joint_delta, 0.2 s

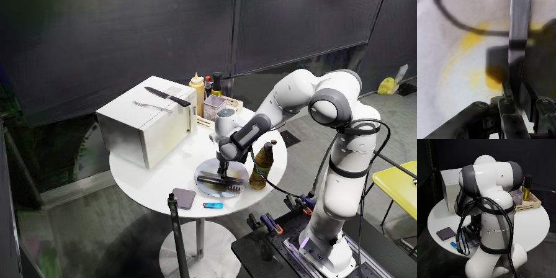R joints 38 5 -15 -143 -1 146 -18, 432 178 37, -1 -2 -100, -68 74 0, 15. Camera -372 732 1031, 67 -39 -63, -50 -86 0

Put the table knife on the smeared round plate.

R500491501478508526496485
